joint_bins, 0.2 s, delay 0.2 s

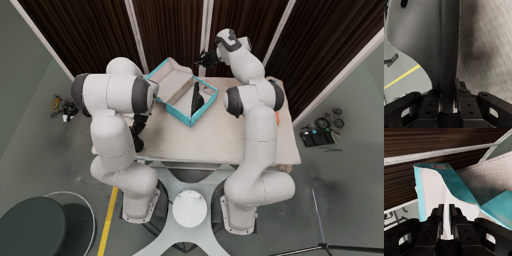R joints 10 49 -2 -72 64 119 -53, 759 31 186, 9 80 -60, -26 -56 -79, 8. L joints -12 13 15 -145 19 115 -120, 274 343 69, -64 30 -70, 63 -30 -71, 11. Camera -184 -6 1106, 47 3 -88, 10 -99 2

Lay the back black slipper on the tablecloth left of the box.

144 119 117 118 103 133 141 63 128 129 128 129 128 128 127 74
